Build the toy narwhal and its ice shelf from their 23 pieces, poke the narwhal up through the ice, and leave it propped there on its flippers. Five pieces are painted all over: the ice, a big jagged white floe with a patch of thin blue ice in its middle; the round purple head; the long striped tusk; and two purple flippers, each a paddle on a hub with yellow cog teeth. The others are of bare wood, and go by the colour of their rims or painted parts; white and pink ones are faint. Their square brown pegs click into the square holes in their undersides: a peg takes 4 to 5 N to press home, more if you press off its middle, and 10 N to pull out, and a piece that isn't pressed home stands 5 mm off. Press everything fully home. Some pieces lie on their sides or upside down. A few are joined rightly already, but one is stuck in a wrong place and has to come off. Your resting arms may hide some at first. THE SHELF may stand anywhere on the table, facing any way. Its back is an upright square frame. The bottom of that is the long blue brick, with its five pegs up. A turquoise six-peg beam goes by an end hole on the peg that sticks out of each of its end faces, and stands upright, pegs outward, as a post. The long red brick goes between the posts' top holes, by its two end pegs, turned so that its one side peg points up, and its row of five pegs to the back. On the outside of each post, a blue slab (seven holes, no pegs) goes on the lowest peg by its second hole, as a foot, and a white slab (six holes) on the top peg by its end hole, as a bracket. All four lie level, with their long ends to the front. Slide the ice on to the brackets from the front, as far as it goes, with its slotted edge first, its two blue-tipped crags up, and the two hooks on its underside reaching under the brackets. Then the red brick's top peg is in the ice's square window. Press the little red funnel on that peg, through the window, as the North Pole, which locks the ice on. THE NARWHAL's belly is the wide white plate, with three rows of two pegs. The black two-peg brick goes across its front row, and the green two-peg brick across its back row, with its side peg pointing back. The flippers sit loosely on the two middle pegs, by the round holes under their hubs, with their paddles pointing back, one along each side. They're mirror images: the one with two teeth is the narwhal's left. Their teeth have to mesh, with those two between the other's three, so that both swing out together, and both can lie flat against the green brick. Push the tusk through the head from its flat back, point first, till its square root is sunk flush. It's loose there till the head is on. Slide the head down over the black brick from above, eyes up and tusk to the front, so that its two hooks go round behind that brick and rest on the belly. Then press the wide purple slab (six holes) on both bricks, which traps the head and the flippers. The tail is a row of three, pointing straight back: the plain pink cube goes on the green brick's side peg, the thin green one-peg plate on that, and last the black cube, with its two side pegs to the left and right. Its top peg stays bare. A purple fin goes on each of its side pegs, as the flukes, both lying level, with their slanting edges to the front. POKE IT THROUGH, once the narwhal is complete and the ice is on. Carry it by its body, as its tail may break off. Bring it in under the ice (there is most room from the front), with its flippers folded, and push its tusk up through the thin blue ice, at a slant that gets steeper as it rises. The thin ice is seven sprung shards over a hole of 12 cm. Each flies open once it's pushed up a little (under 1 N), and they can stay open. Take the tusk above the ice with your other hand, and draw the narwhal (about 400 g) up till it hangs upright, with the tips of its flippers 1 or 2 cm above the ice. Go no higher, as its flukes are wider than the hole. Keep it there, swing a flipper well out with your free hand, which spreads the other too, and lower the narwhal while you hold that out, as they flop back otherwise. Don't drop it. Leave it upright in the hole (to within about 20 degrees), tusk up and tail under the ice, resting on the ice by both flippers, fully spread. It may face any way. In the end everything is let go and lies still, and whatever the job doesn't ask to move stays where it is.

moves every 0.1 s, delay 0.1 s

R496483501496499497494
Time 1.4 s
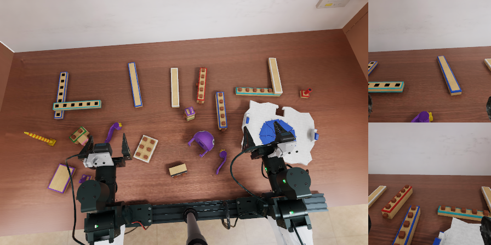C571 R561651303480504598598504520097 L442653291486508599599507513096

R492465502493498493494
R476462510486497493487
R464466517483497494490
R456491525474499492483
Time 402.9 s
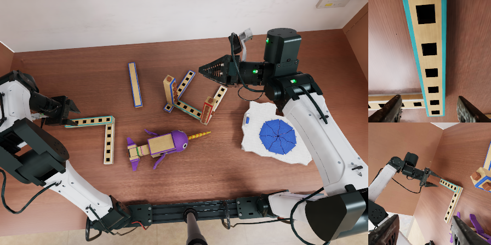C571 R512618329406526521532588536046 L399680316527596499506499600045

L516487489507541512506
L517487489508544512506
L518488489508546512500
L518490488507546512500
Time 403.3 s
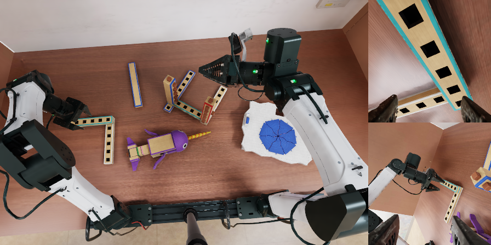C571 R512618329406526521532588536046 L408680314519598496547494588054

L518490488507546512500
L517490489507546512505
L517490489507546512505
L515490490507544511500
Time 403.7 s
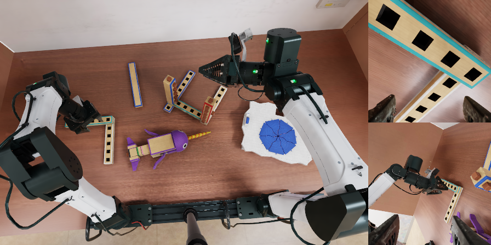C571 R512618329406526521532588536046 L417681311510599496581494558058

L513490491506541510500
L509491493506534510500
L507491494505529509500
L503490495504521508500
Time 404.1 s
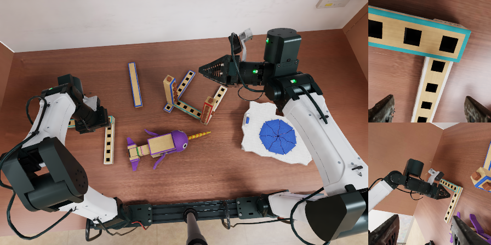C571 R512618329406526521532588536046 L424681308504600499597497524058

L500490497504516507500
L499495498503509504500
L501499498501505501500
L500499499501503500500
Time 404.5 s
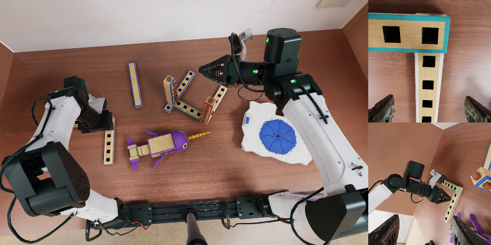C571 R512618329406526521532588536046 L426682307502600499599498512058

L500499499
hold
hold
L499498500
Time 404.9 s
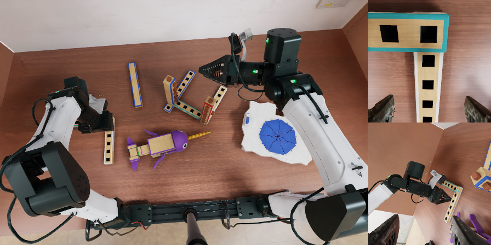C571 R512618329406526521532588536046 L426682307502600499599498511058

L499497500
L499497500
L499497500
L499497500
L499497500
L499497500
L499497500
L499497500
L499497500
L499496501
